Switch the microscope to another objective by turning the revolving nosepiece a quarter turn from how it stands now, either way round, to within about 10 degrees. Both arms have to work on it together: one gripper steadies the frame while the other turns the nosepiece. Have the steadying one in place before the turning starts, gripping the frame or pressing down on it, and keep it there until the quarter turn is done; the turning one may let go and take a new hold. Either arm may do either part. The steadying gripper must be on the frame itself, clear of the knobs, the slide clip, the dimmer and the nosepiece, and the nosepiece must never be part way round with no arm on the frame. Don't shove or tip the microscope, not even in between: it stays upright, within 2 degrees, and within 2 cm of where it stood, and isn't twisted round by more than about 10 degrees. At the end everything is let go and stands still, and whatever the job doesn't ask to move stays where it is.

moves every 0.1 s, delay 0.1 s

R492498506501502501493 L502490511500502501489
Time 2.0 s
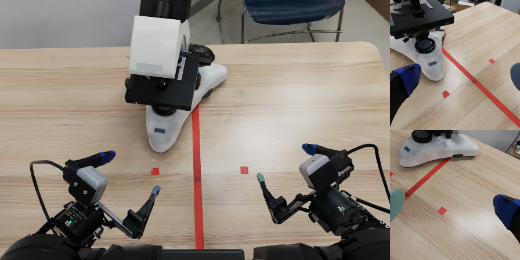C564 R537656310450536579582490557099e569620217 L474648302561523576578497438100e435619212

R485494513502504502493 L503481521499504502489
R479491517503504503483 L505472528501506502476
R478490519503504502487 L504471529501506503481e476504535
R478490519503504502493 L503472529501505504490e476501538
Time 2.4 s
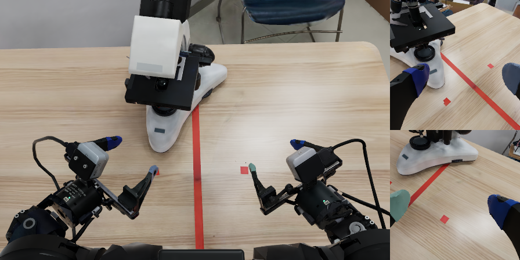C564 R533655313453535581584490553087e567623219 L476643308564526572576495435082e432621217

R486491512503502502500 L503483517502504503500
R486492512502503502486 L503483517501503502481
R482494515502505502486 L504481523499504502481
R475489518504504504492 L504473530501505503489
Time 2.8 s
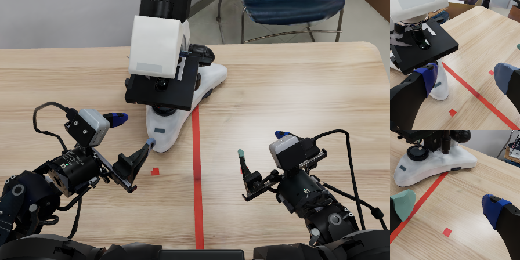C564 R525653319457533584587491548071e561629222 L477634317569528567571496429059e424622230

R485493512502503503500 L501485519501502502500
R485495512502503502486 L501485519501502502479
R482496515502504501486 L503483524499504502480
R475493518502504503493 L503473532501504503489
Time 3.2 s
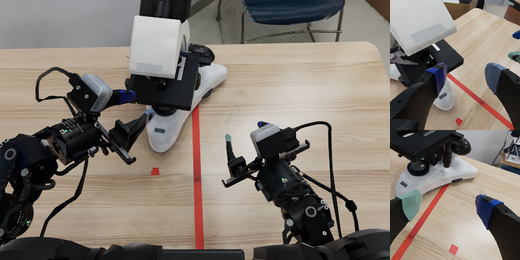C564 R518650324461529587590492543058e555633226 L479627326572530563567497426039e422622242

R485495511501503502500 L501484520501502503500
R485495511502503502486 L501485520500502502477
R482497515502505502486 L503485525498504502477
R475495517502504504492e488508521 L504475532501504502487
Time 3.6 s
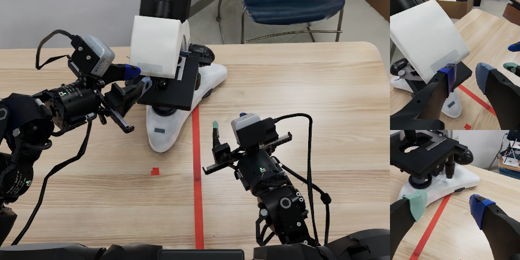C564 R511648329465526590592493538045e548637231 L480621335574533559563498422017e421621256

R484497511501502502500e501505516 L502485520
R484497511501502501492 L502488521500503502490
R481499514501504501492 L504489528498505503490
R474497517502505503500 L505481535499505502500
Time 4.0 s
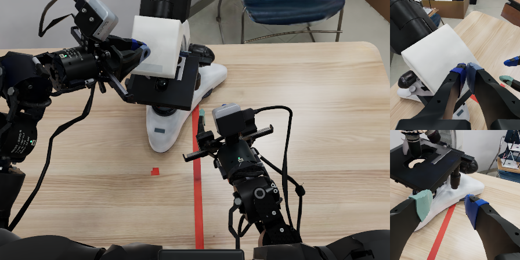C564 R503647334469523592594495533035e544639237 L481615344576536554558499419000e424619269

R472498518503505503500e488504527 L503492532498505503500
R471499519503505503500e490503531 L501504528498505503500
R475499516503503501500 L499509522498504503500
R479500513502503502500 L498511512
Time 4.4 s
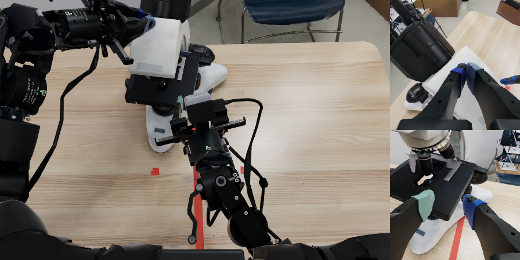C564 R493646340475520595597498526033e537640246 L482613355579539547551499414000e430615281

R482500511501503501500 L498510505
R484501510501503501500e496499520 L499510502e496498498
R487500509502502501500e500499520 L499510501e495497498
R492500506 L497508501
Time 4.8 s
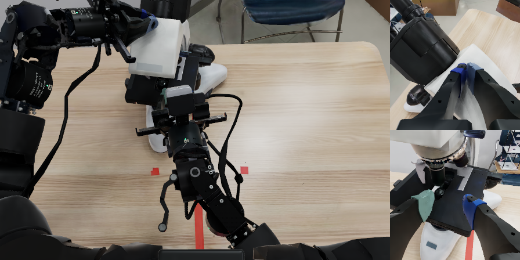C564 R485646344479518596598501522033e532640252 L483616357580539545550499413000e431614283

R495502505501501500500 L496508501
R495501505 L496508501
R493500505500502501500 L496509501
R494500505e498498510 L496511501
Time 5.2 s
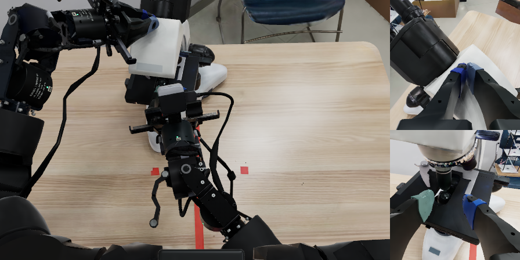C564 R483647346480517596598500521033e531640255 L483616357581538546549500413000e431613283

R493500504501501501500 L496512501498499502500e494495498
R494500504 L495514500497499503500e493495498
R496500503 L494514500497499504500
R498498502 L494513501497498504500
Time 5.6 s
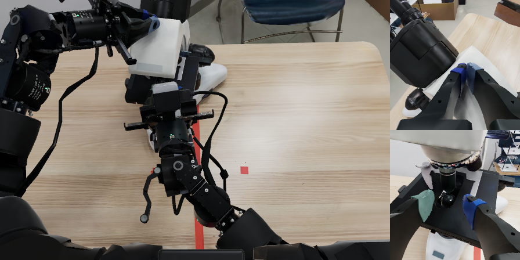C564 R481647347481517597598501519033e530639258 L484616357582536545549499413000e429612283

L494514501497498504500
L494514500497498504500
L494513501497498504500
L494514501497498504500
L494514500497498504500
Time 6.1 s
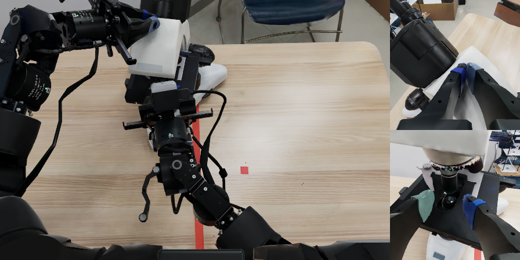C564 R480647347481516597598501519033e530639259 L484616357582536545549499413000e429612283

L494514500497498504500
L494514500497498504500
L494514501497499504500
L494514501497499504500
L494513501498498505500
L495513501498498505500
L495513500497498504500
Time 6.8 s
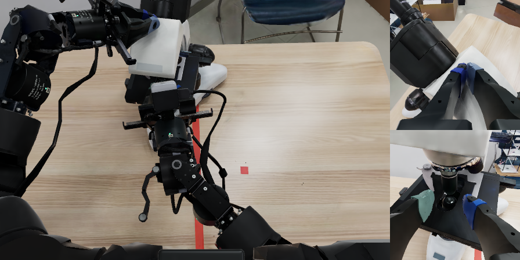C564 R480647348481516597598501519033e530639259 L484616357582536545548500412000e429612283

L495513500497498504500
L495513500497498504500
R499502506501501500500 L495513500497499504500
R497505513502502501500 L495513500497499504500
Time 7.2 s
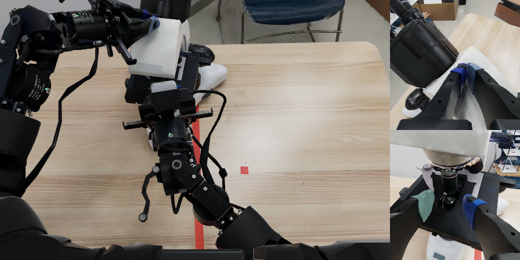C564 R480647348481516597598501519033e529639260 L484616357582536545549499413000e429612282

R497505518 L494513500497499504500
R497503519 L495513500498499505500
R498502518 L495513500498499505500
R498501515 L495513500498499505500
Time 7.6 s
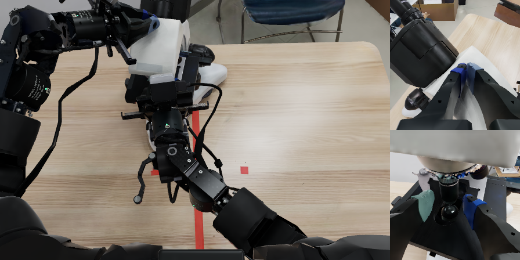C564 R479649354482515597598503517033e529636267 L484616357582536545549499413000e429612282

R499501509500500498478 L495513500498499505500
R500500505500500499478 L495513500498499504500
R500501501499495498488 L495513500497499504500
R501501501499490497490 L495513500497499504500
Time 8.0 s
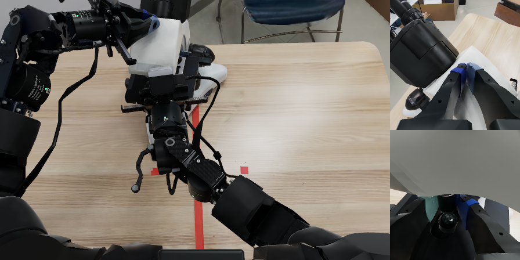C564 R479649357484515598599501516021e529635271 L484616357582536545549500413000e429612282

R501500501499485495490 L495513500497499504500
R502499500499482494490 L495513500497499504500
R502499501499481494490 L495513500497499504500
R502499501499481494490 L495513501497498504500
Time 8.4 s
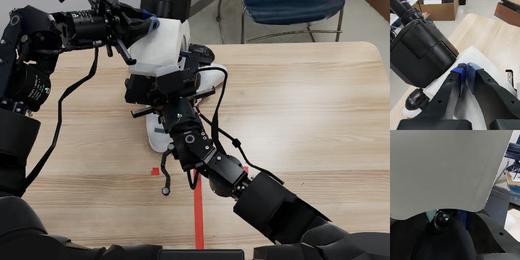C564 R480649357466517592593495536021e539635273 L484616357582536545549500413000e429612282

R503499501498482493490 L495512501497498504500
R504499501498482492490 L495513500497499504500
R504499502499482492490 L495513500497499504500
R504499502499482493490 L495513501497498504500
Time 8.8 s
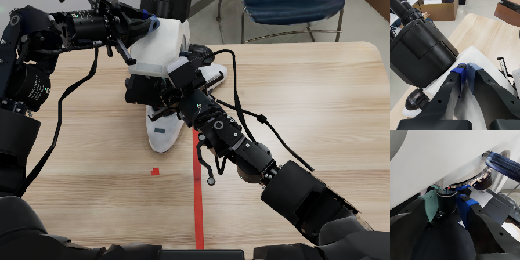C564 R481649357445522581581489558021e548632277 L484616357582536545549500413000e429612282

R504499502499482493490 L495513501497498504500
R504499502499483492490 L495513500497499504500
R503499503500483492490 L495513500497499504500
R503499503500483493490 L495513500497498504500
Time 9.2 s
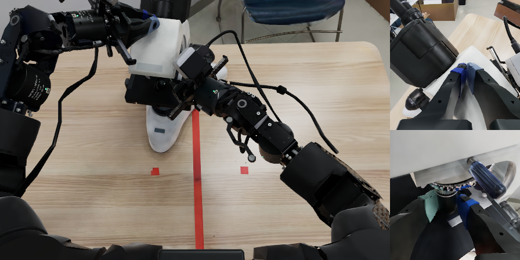C564 R482649357429529564562484576021e554627282 L484616357582536545549500413000e429612282

R503500503500483493490 L495513501497498504500
R503500503499483492490 L495513500497499504500
R502500503500486493490 L495513500497499504500
R501500503500489494490 L495513501497499504500
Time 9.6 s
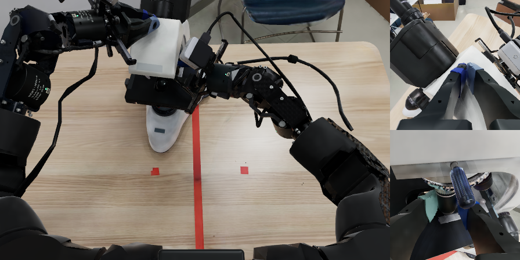C564 R484649358418536545541481589021e555621288 L484616357582536545549500413000e429612282

R500501502501494496514 L495513501497499504500
R500501501501498498510 L495513500497498504500
R500501500500499500506 L495513501497498504500
R501502500 L495513501497498504500
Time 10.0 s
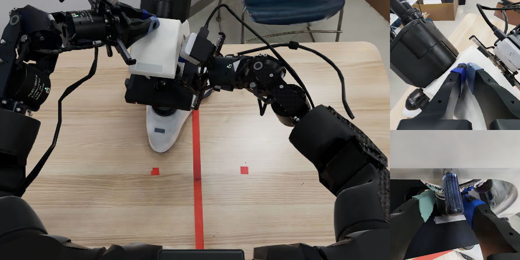C564 R484649358416539539533479592031e554618291 L484616357582536545548500413000e429612282

L495512500497498504500
L495513500497498504500
R500501499502504500500 L495513500497499504500
R500501500503509500500 L495513500497499504500
